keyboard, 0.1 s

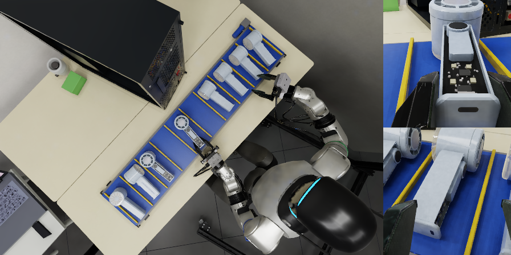R 251 777 213, -88 31 35, 37 2 93, 56. L 26 820 -10, -66 -3 75, 75 1 67, 29. Camera 867, 0 100 6, 100 0 0

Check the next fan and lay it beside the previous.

L> a1 r8 s1 i2 e3 l4 x13
